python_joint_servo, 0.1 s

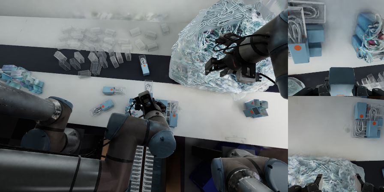R joints 98 -106 117 -108 -83 9, 375 -251 256, 11 14 -98, -1 99 14, 62. L joints -5 -81 112 -101 -53 -100, 255 24 156, 62 21 -75, -7 97 21, 42. Camera 84 -8 754, 30 9 -95, 12 -99 -6
right.servo_j([1.717, -1.849, 2.034, -1.882, -1.442, 0.165])
right.gripper.move(0.062)
left.servo_j([-0.085, -1.420, 1.953, -1.769, -0.933, -1.754])
left.gripper.move(0.042)

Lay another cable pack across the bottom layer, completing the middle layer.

right.gripper.move(0.063)
left.servo_j([-0.263, -1.390, 2.123, -2.018, -0.851, -1.924])
left.gripper.move(0.028)
